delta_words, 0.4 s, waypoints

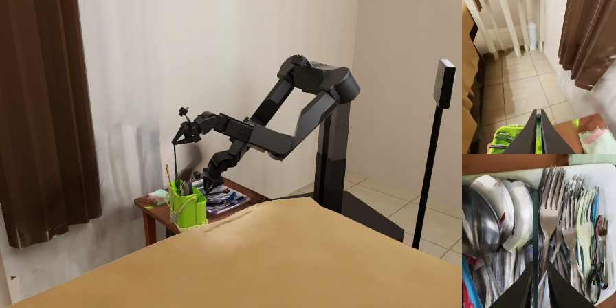R -110 825 1773, -38 91 16, -46 -33 82, 16. L -222 531 1591, -80 44 -41, -45 2 89, 4. Camera 868, 0 34 94, 100 0 0

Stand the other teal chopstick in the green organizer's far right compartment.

R left 1 down 17 near 2 tipright 1 L left 5 down 98 away 1 tipright 2 close 4
